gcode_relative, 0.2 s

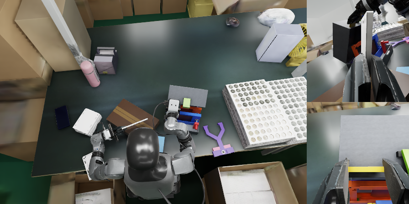R 345 -145 238, 94 -21 -25, -22 -98 1, 40. L 231 130 166, 24 -94 25, -88 -32 -34, 6. Camera -131 -30 1120, 47 0 -88, -5 -100 -2

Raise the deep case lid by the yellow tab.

T1 G91 G1 X10.0 Y-1.9 Z5.6 A0.0 B0.0 C0.0 S29.2
T2 G91 G1 X0.0 Y0.0 Z0.0 A0.0 B0.0 C0.0 S0.0
